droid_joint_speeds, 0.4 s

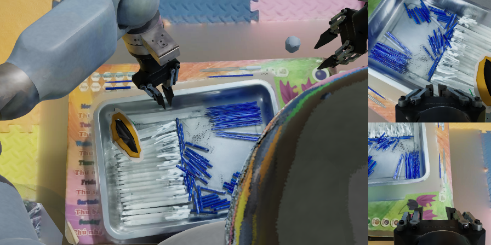R joints -10 48 -30 65 2 -11 -70, 525 -216 123, 0 41 -91, 100 0 0, 45. L joints 2 -66 49 -62 14 -24 77, 459 95 74, -25 -15 -96, -52 86 0, 12. Camera 5 84 1130, 36 -2 -93, -6 -100 0

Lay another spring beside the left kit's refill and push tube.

[0.00, 0.00, 0.00, 0.00, 0.00, 0.00, 0.00, 0.57, 0.01, -0.13, 0.26, 0.03, 0.00, 0.08, -0.21, 0.90]
